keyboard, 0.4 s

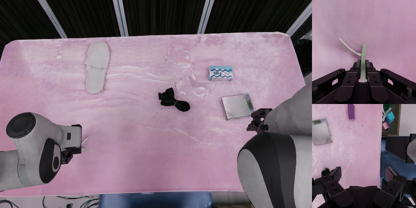R 237 553 99, -1 100 -2, -2 -2 -100, 85. L -334 813 138, -1 100 -1, 10 -1 -99, 9. Camera 858, -2 93 37, 100 2 0

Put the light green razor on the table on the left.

L> f4 x9
